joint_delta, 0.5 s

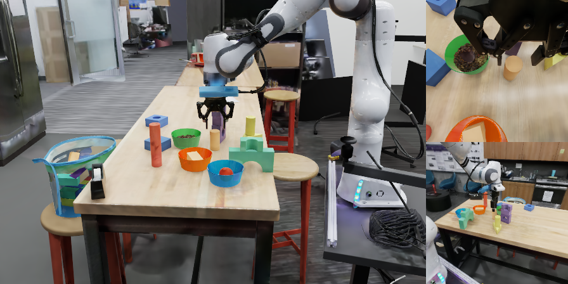R joints -6 2 -2 -129 -1 132 68, 523 -70 93, 0 -1 -100, -97 -26 1, 62. Camera 202 1276 569, 22 -91 -36, -97 -24 0

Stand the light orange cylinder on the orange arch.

R500514500499502514500499
